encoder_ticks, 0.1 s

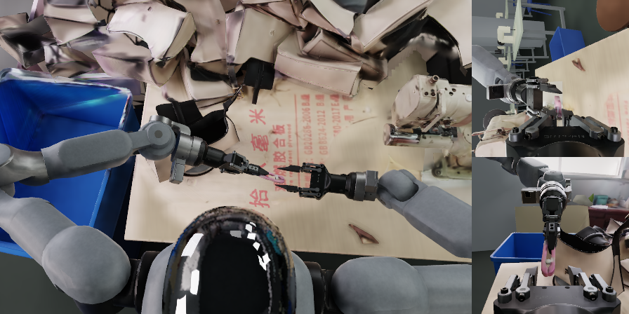R joints 1 9 -83 110 55 33 -41, 289 -116 215, 11 98 -19, 99 -10 2, 43. L joints 4 -30 66 -115 37 -32 -2, 292 -71 231, -13 -93 -33, 5 33 -94, 9. Camera -2 1 1238, 32 0 -95, 6 -100 2
2061,2150,1102,3296,2678,2423,1587,43,2088,1704,2801,734,2474,1687,2022,9

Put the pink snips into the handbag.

2065,2133,1103,3291,2689,2430,1559,46,2081,1727,2799,737,2475,1665,2011,0
